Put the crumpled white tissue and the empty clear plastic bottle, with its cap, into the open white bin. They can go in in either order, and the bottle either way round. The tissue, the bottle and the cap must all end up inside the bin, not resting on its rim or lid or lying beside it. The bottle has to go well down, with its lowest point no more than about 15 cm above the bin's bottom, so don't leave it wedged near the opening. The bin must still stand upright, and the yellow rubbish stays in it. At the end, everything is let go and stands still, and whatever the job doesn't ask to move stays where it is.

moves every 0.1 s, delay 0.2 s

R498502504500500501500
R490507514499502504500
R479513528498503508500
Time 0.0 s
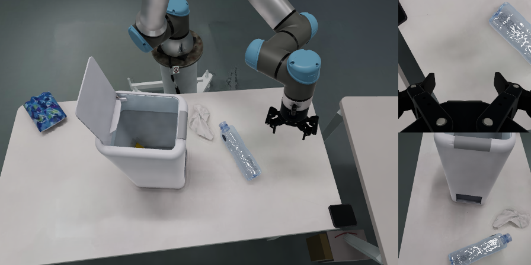C563 R581709351515598486592481465088

R467518542496505513500
R455522550494505516500
R443525556491506518500
R433526556489506518500
R427525554486505518500
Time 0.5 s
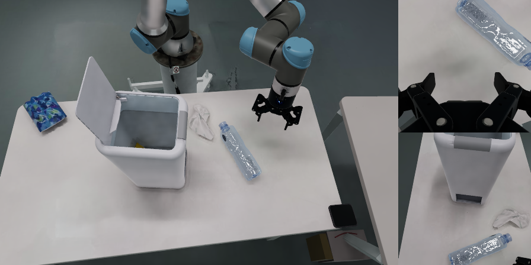C563 R565718369493597479591497459088

R423523548484504518500
R422521541483502517500
R426517532482501514500
R434514523483499511500
R445511516485498508500
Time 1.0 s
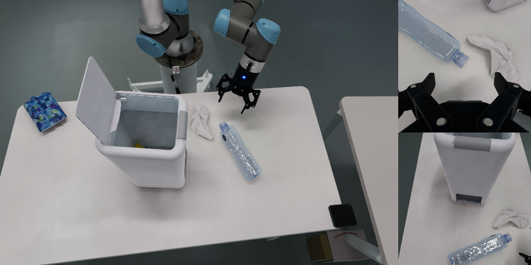C563 R531728389467584457587511453088

R459508510488498506500
R475505506492499504500
R490502502496499502500
R498500500
hold
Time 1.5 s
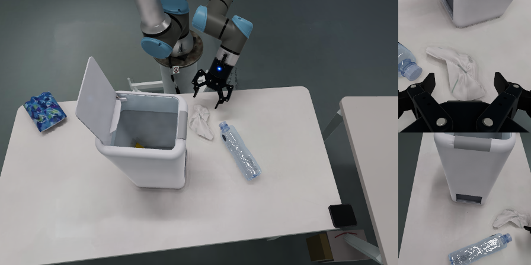C563 R513732394460572443587511453088

hold
hold
R499505498
R497511496
R496516495501500499500
R496516495
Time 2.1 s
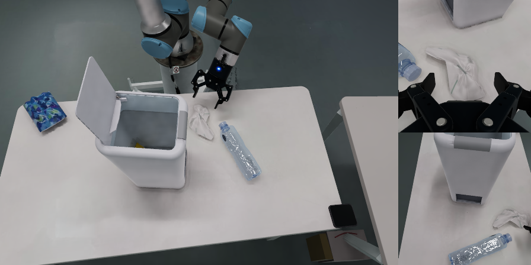C563 R513733393461572443588510453088

R497511497
R497511497
R497511497
R496514496
R496513496
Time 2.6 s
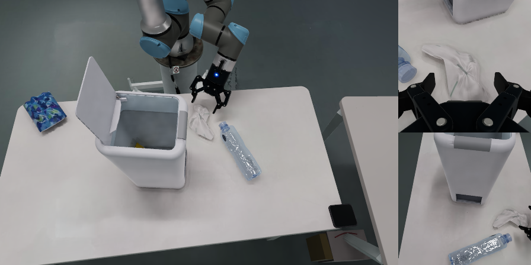C563 R512739392462573443588510453088

R496512496
R497511497
R497510497
R497509497
R497507498
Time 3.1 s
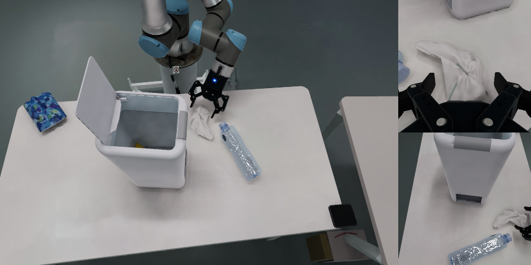C563 R511744390462573443588510453088

R498503499500501500460
R499501500500501500460
R500500500500500500460
R501500500500500500460
R501500500500500500460
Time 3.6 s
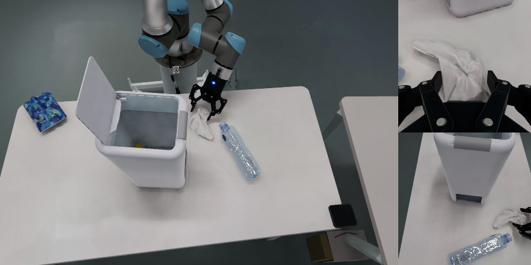C563 R510746389461573444587510453055

R500500500500500500460
R500487500500500500460
R500475500500500500460
R500477500
R501490500
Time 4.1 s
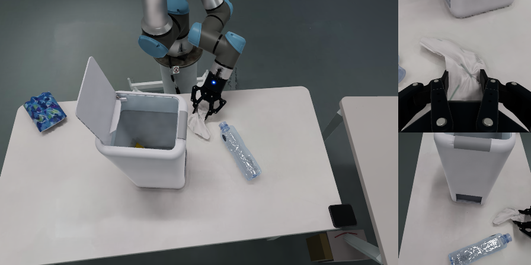C563 R510742390461573444587510453048

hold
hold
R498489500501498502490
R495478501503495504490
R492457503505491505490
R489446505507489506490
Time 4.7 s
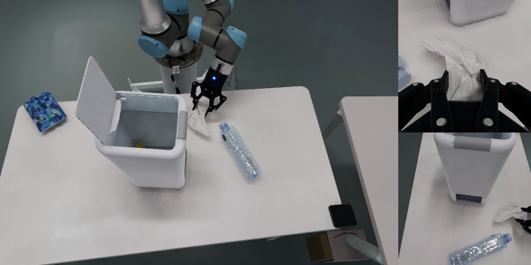C563 R509736390461573444588513455048

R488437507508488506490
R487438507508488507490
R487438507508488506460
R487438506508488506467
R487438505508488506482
